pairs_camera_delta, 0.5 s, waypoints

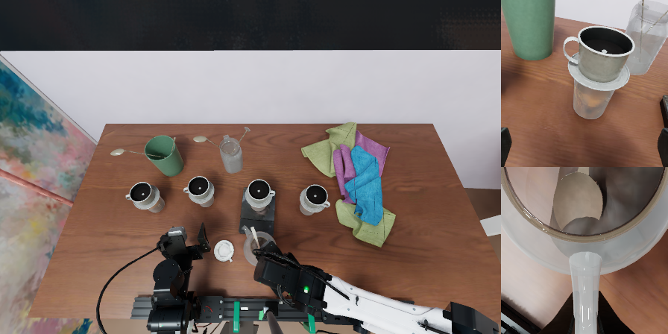R 77 312 684, -19 20 96, 78 -57 27, 10. L -196 194 686, -4 -68 73, 99 -15 -8, 94. Camera 848, -1 -47 -88

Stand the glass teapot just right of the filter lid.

R: position x=-3 y=+21 z=+28 rotation rx=-1.3 ry=-0.5 rz=-1.0 grip=-10 | L: position x=+0 y=+0 z=+0
